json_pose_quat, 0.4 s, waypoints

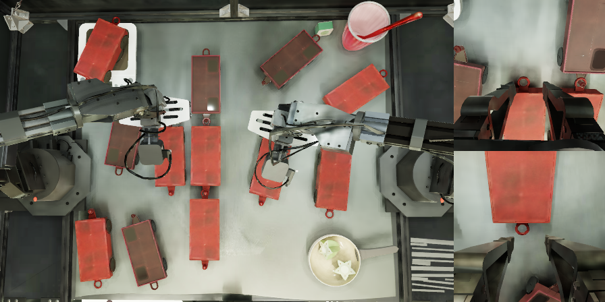R 104 -106 76, 1 5 -100, 23 97 5, 34. L 143 158 82, 2 -4 -100, 5 -100 4, 33. Camera 2 -6 850, 7 3 -100, 0 -100 -3
{"right": {"position": [0.104, -0.106, 0.076], "rotation": [0.003, 0.117, 0.993, 0.023], "gripper": 0.034}, "left": {"position": [0.143, 0.158, 0.082], "rotation": [0.022, 0.999, 0.026, 0.007], "gripper": 0.033}}

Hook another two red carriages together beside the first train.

{"right": {"position": [0.104, -0.113, 0.066], "rotation": [0.000, 0.120, 0.993, 0.008]}, "left": {"position": [0.138, 0.163, 0.064], "rotation": [0.003, 1.000, 0.026, -0.002], "gripper": 0.034}}
